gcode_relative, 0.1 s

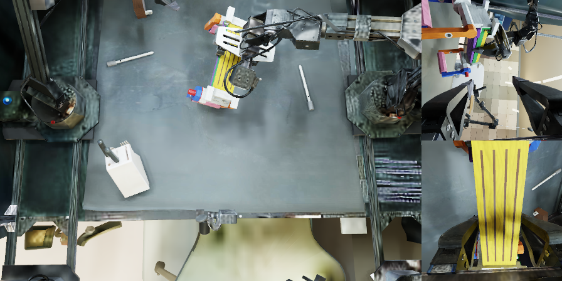R 94 -17 174, 8 36 -93, 18 91 37, 54. L 227 116 231, -77 -64 0, 11 -14 98, 63. Camera -291 28 1039, 18 1 -98, -1 -100 -1

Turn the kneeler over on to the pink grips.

T1 G91 G1 X1.4 Y0.6 Z-3.7 A-3.2 B1.6 C2.0 S12.6
